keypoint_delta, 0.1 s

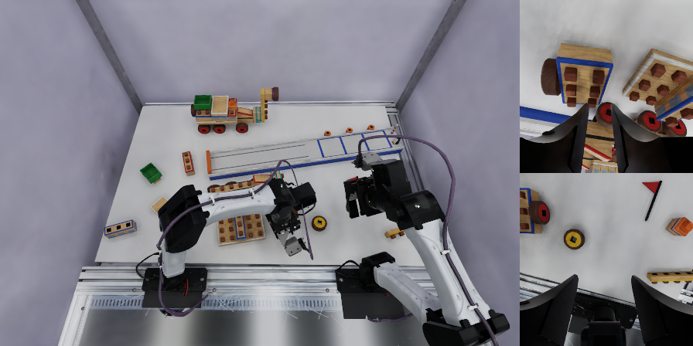R 273 762 348, -14 82 56, 96 -2 27, 66. L 38 883 365, 6 99 9, -90 9 -43, 27. Camera 960, -2 86 51, 100 2 0

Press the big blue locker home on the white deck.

R500500500496500498504500501 L501499503519500497513497488
